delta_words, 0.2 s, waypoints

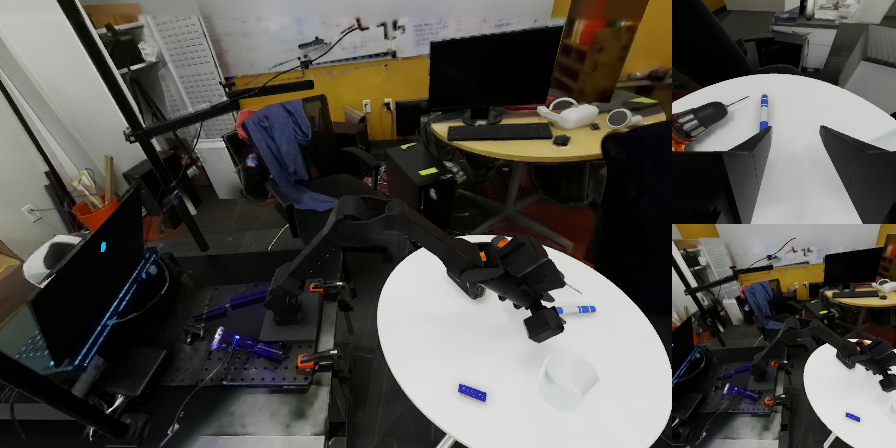R 370 625 398, 78 61 -13, -15 -3 -99, 53. Camera 706, -10 62 78, 99 16 0

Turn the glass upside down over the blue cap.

R left 10 up 7 near 10 cw 1 tipright 2 close 1
